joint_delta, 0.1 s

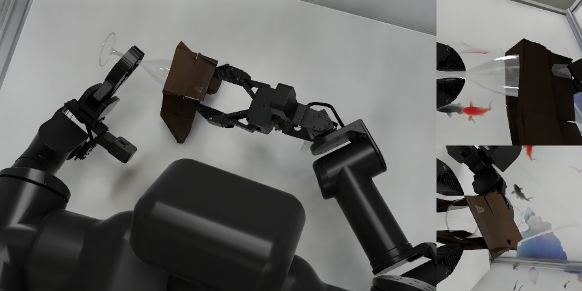R joints -12 -25 44 -88 -15 -6 42, 350 105 209, 12 97 -21, 99 -12 0, 65. L joints 9 32 -20 -66 -77 -8 75, 378 259 227, 78 -44 45, 47 -6 -88, 9. Camera 59 -5 1301, 17 5 -98, 27 -96 0

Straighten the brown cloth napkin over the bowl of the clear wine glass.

R500500500500500500500540 L500500500500500500500491
